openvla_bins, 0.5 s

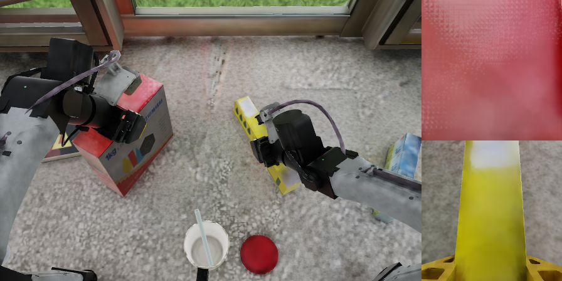R 132 -2 807, -30 -24 92, 90 -39 19, 34. L -182 -47 689, 28 4 96, 85 46 -27, 68. Camera 800, 0 -44 -90

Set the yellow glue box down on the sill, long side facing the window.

128 129 128 127 128 127 0 128 128 129 127 128 128 72
